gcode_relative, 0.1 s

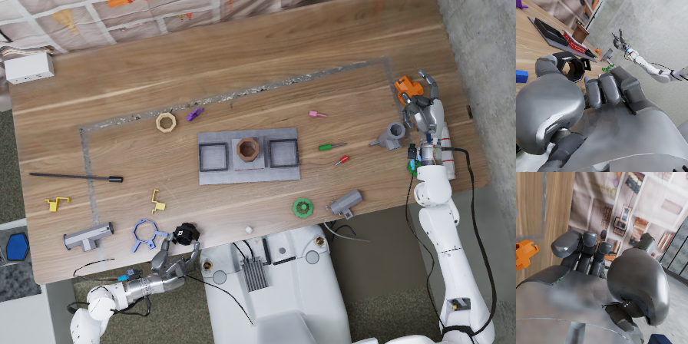R 610 -452 269, 79 59 14, -59 68 44, 96, tips -66 -105 238, -68 -224 234, -11 -127 172, 11 -127 167, 23 -134 139. L 348 239 53, 82 -53 21, -51 -85 -15, 65, tips -80 129 220, -82 209 221, -32 148 127, -13 151 125, 2 166 111. Camera 290 20 1384, 16 -3 -99, -21 -98 0

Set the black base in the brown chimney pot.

T2 G91 G1 X0.4 Y-0.5 Z-1.1 A0.0 B0.0 C0.0 S61.3
